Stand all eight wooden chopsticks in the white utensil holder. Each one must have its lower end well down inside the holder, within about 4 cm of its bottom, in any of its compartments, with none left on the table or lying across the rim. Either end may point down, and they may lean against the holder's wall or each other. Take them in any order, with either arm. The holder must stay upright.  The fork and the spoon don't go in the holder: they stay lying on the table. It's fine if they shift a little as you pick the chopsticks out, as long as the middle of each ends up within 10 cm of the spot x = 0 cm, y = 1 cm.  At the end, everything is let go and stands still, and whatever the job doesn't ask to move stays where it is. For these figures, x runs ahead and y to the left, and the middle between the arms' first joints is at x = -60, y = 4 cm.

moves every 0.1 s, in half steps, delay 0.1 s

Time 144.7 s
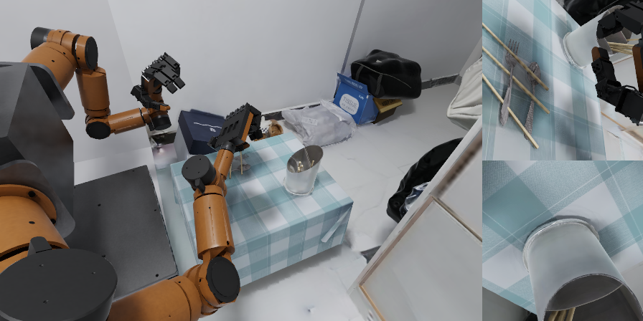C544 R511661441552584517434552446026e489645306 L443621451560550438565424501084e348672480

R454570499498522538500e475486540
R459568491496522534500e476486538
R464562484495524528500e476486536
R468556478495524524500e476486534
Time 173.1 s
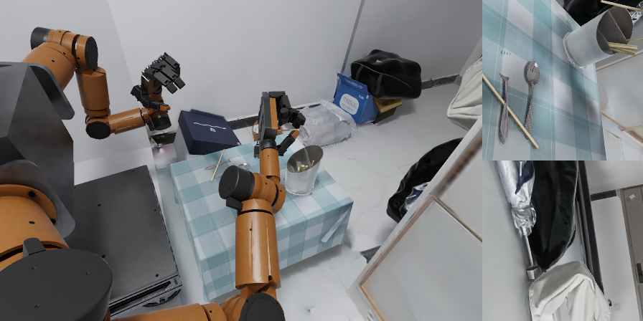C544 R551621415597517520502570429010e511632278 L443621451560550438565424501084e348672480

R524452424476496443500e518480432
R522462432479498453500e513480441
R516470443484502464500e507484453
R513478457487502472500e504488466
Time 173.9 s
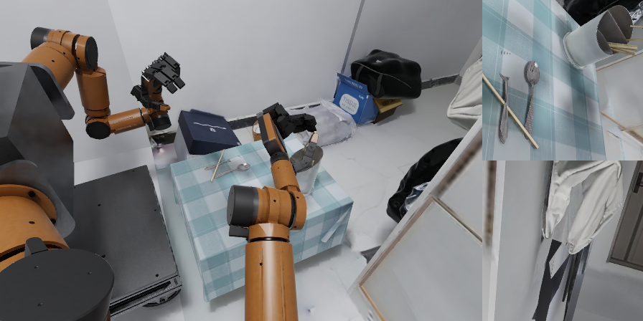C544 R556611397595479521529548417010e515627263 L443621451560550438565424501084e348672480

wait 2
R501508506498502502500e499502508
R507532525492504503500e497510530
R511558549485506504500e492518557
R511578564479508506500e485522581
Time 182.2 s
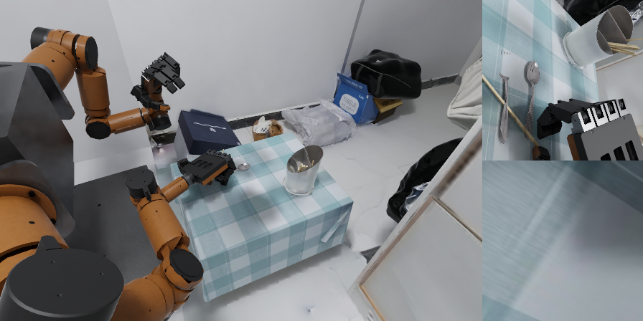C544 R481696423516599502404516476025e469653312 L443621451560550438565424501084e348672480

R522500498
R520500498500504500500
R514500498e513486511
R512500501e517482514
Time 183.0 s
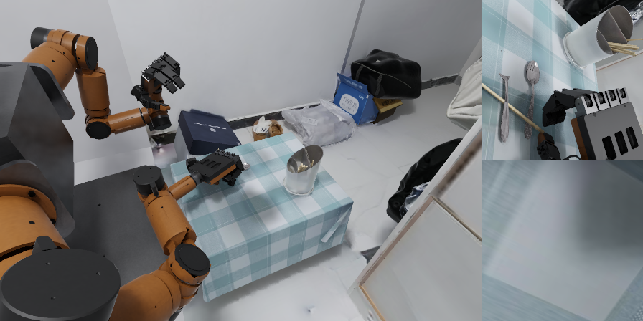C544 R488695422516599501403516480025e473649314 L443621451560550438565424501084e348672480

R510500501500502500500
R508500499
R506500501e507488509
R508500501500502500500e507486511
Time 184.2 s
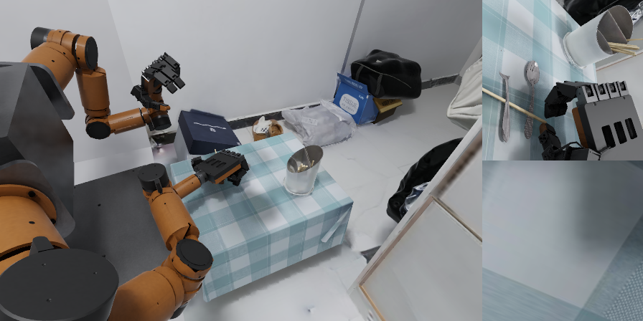C544 R492695423516599500403516482025e474647316 L443621451560550438565424501084e348672480

R504500500
R504500502
R504500502
R504500500
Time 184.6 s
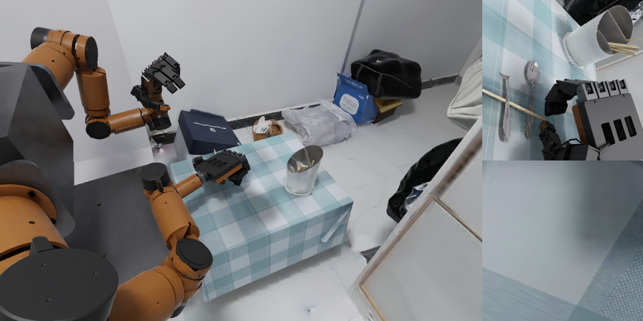C544 R493696423516599500403516483025e474647316 L443621451560550438565424501084e348672480

R504500500
R504500502
hold
hold
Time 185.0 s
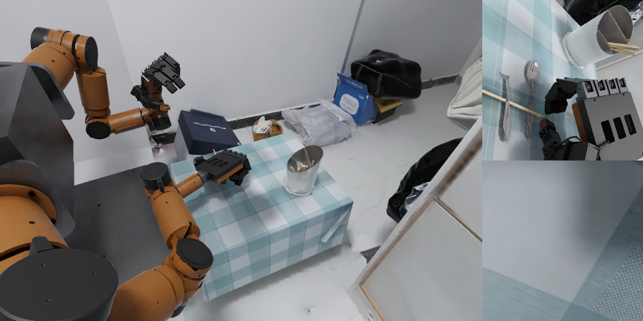C544 R494696424516599500403516483025e475646316 L443621451560550438565424501084e348672480

Re503492506
Re503492506
hold
hold
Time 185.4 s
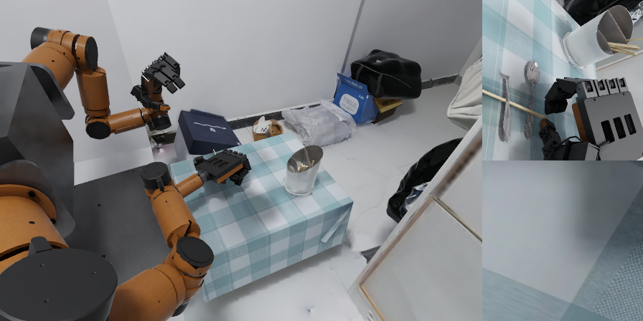C544 R494695424516599500403516483025e475646317 L443621451560550438565424501084e348672480

hold
hold
hold
hold
hold
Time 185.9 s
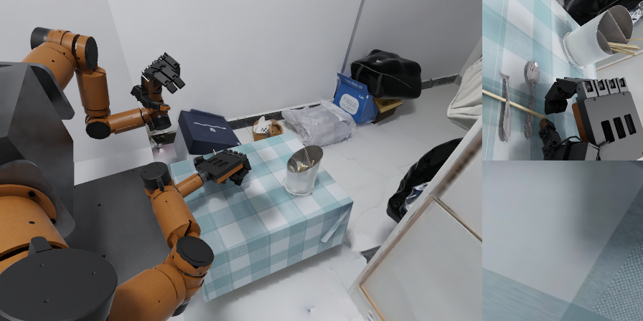C544 R493696424516599501403516481025e478645315 L443621451560550438565424501084e348672480

R497500510500486500500
R494500519498470502500
R498500520498472502500
R497500524498478500500
R496502520498484500500
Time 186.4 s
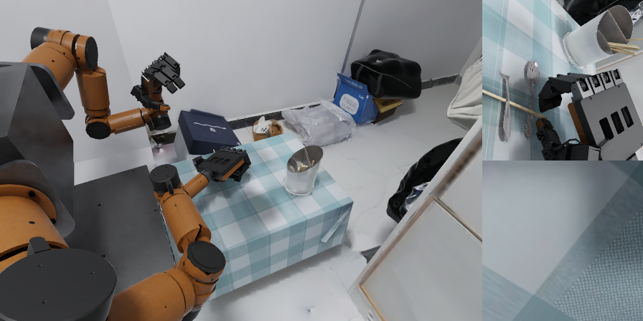C544 R492696429515599502408514463025e483644313 L443621451560550438565424501084e348672480

R499500508500494500500
hold
R500500500500500500492
R500502500500500500492
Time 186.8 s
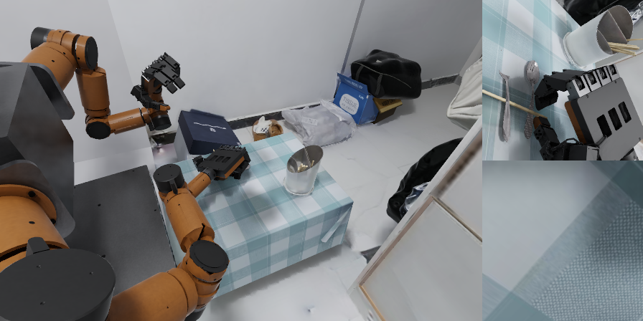C544 R492696430515599502409514461018e484644313 L443621451560550438565424501084e348672480

R500502500500500500492e493512493
R500500500500500500493e493512491
hold
hold
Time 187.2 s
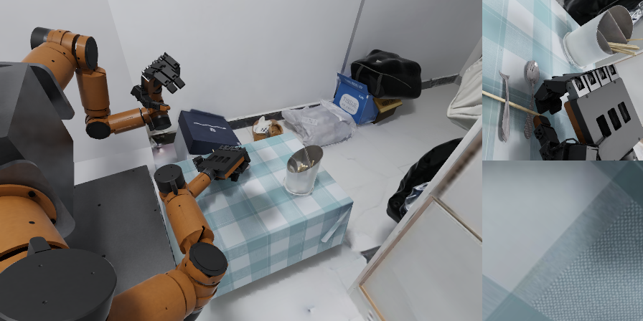C544 R492696430515599502409514461010e484644312 L443621451560550438565424501084e348672480

R503490494492500497500
R503478490487500494500
R502480496492500497500
R502482496492500499500e498506496
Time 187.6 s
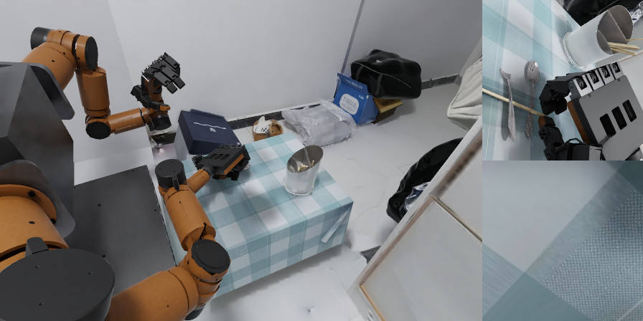C544 R492693428517598496409514460010e485642313 L443621451560550438565424501084e348672480

R505476492488500497500e496508496
R501474492488500497500
R503482494490500497500
R502480496490500497500
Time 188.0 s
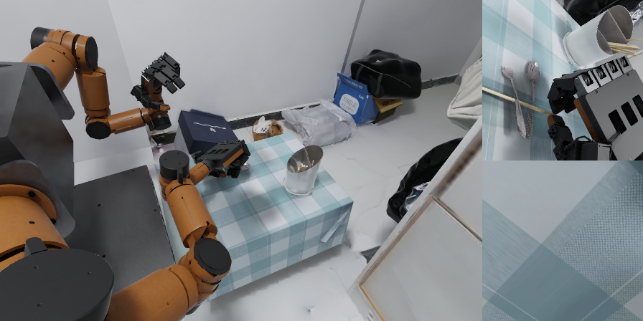C544 R493689426520597487410513459010e485642314 L443621451560550438565424501084e348672480

R503474494487500494500e485508506
R502470496487500494500e479514508
R498486498492500501500
R500482498490500497500
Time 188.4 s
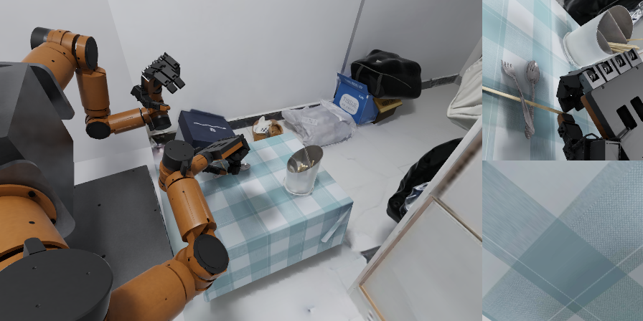C544 R493684425523595478410512457010e483641316 L443621451560550438565424501084e348672480

R505474494485500494500e482498516
R502470496485500494500e476502517
R498488498492502499500
R500494498
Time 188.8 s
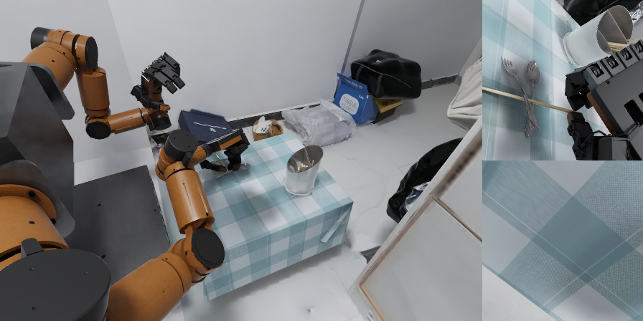C544 R494680424527591468411511457010e481641318 L443621451560550438565424501084e348672480

R503496494
R505496492498500500500e477530489
R505498492e471534491
R499504494498500502500
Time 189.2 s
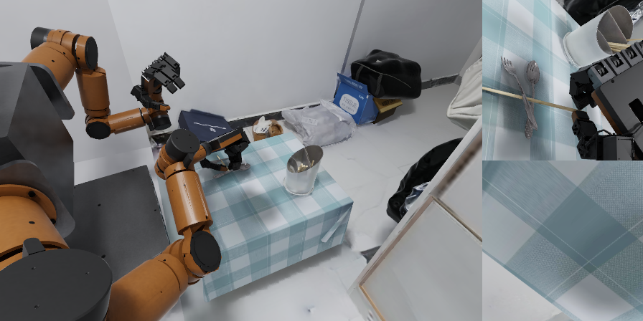C544 R494679423527590467411511456010e479643318 L443621451560550438565424501084e348672480

R503498494
R505498494e484516496
R504500496e478520496
R500502496
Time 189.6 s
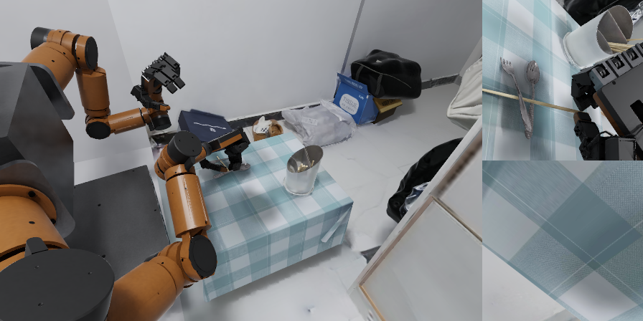C544 R495678422528590467411512456010e477645317 L443621451560550438565424501084e348672480

R503500494498502500500
R505500494
R502500496
R504500496498500500500e488512497
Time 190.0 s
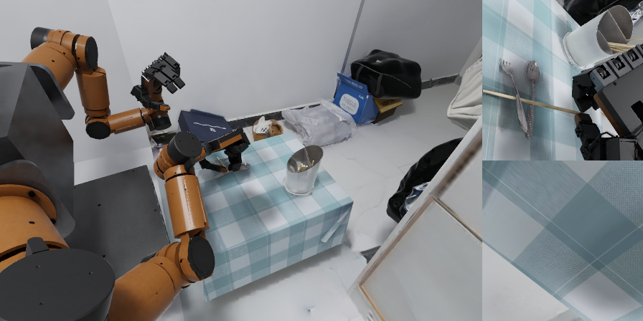C544 R495678421528590466411511456010e476646317 L443621451560550438565424501084e348672480

R505500494e486512496
R503502494
R505500494
R505500494
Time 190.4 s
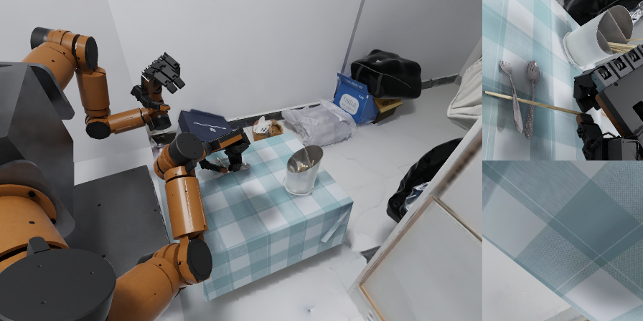C544 R495677420528589465411511456010e475647317 L443621451560550438565424501084e348672480

R505500494498500500500
R504500496
R504500498
R504502498
